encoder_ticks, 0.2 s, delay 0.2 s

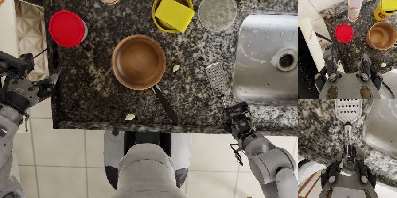R joints -133 -40 113 -141 -39 4 66, 235 -289 17, 32 20 -92, 39 -92 -7, 20. L joints 84 -43 -105 -130 29 3 -78, 414 297 208, 64 -27 -72, -36 -93 2, 63. Camera 472 24 767, -25 -1 -97, 4 -100 0
537,1596,3336,446,1604,2095,2804,20,3003,1560,850,566,2381,2077,1161,63

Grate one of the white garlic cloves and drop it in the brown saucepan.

606,1655,3350,466,1713,2070,2852,0,2902,1654,1092,531,2316,2177,1101,37
